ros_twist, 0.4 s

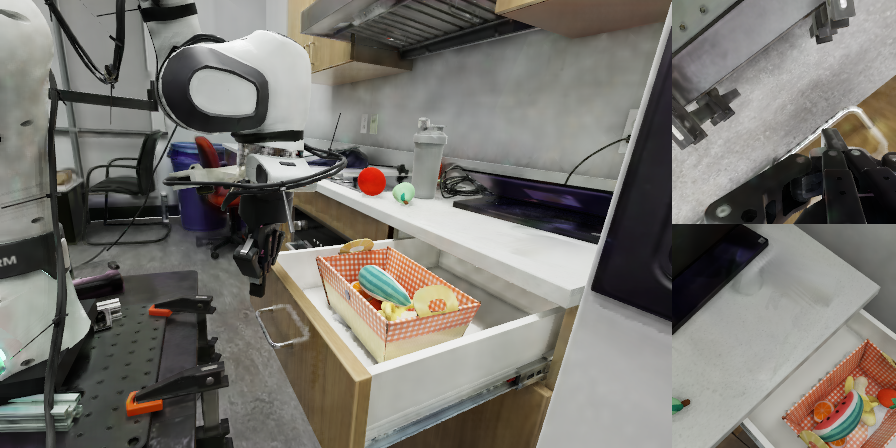R 286 0 152, -9 3 -100, 57 82 -3, 0. Camera 213 -466 396, 38 88 -28, 93 -38 6

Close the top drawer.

twist: {linear: {x: 0.126, y: 0.009, z: -0.002}, angular: {x: -0.01, y: -0.25, z: 0.53}}
gripper: {position: 0.000}
